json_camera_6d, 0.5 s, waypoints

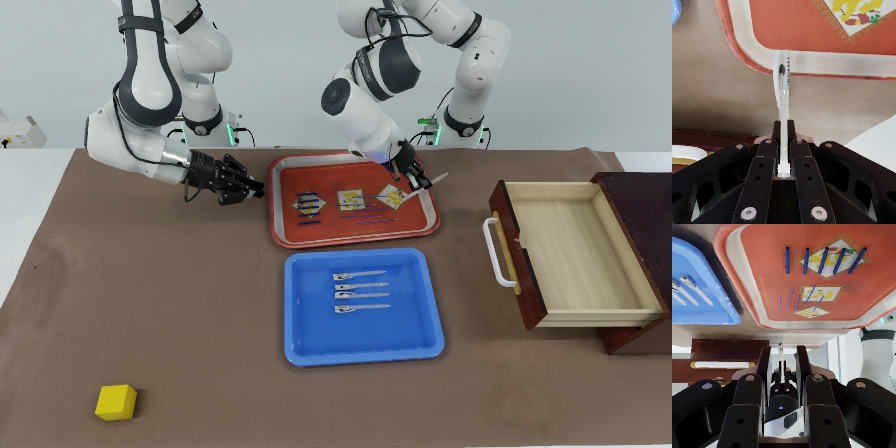R -176 -78 942, 82 26 52, -12 -80 58, 20. L 213 -97 990, 63 39 67, -16 -78 61, 8. Camera 875, 2 -59 -81
{"right": {"position": [-0.176, -0.078, 0.942], "rotation": [-0.565, 0.538, 0.625, -0.120, -0.803, 0.583], "gripper": 0.020}, "left": {"position": [0.213, -0.097, 0.990], "rotation": [-0.761, 0.490, 0.425, -0.162, -0.778, 0.608], "gripper": 0.008}}

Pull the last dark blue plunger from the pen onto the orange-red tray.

{"right": {"position": [-0.176, -0.084, 0.944], "rotation": [-0.570, 0.533, 0.625, -0.120, -0.807, 0.578], "gripper": 0.020}, "left": {"position": [0.223, -0.103, 0.991], "rotation": [-0.812, 0.418, 0.407, -0.119, -0.802, 0.586], "gripper": 0.000}}
